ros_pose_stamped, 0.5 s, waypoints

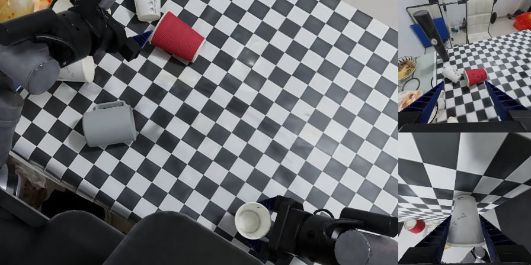R 214 -93 48, -13 60 -79, -98 -21 0, 66. L 437 329 198, 78 -20 -60, -27 -96 -3, 103. Camera 151 0 1094, 16 10 -98, 51 -86 0
right_pose: {position: {x: 0.2138, y: -0.0929, z: 0.0478}, orientation: {x: -0.736, y: 0.594, z: 0.254, w: 0.203}}
right_gripper: {position: 0.0657}
left_pose: {position: {x: 0.4369, y: 0.3286, z: 0.1982}, orientation: {x: 0.885, y: -0.128, z: 0.446, w: 0.047}}
left_gripper: {position: 0.1034}

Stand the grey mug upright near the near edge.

right_pose: {position: {x: 0.2137, y: -0.0938, z: 0.0491}, orientation: {x: -0.736, y: 0.594, z: 0.254, w: 0.203}}
right_gripper: {position: 0.0968}
left_pose: {position: {x: 0.4195, y: 0.3235, z: 0.1913}, orientation: {x: 0.899, y: -0.157, z: 0.408, w: 0.032}}
left_gripper: {position: 0.1028}
